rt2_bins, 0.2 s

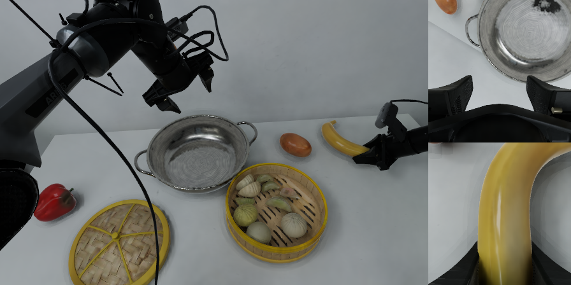R 470 -344 19, 39 54 -75, 80 -59 -1, 31. L 458 92 251, 44 -20 -88, -36 85 -38, 72. Camera 22 25 542, 71 4 -70, -1 -100 -7

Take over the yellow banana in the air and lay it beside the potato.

0 128 128 128 128 128 128 255 128 128 128 128 128 128 70
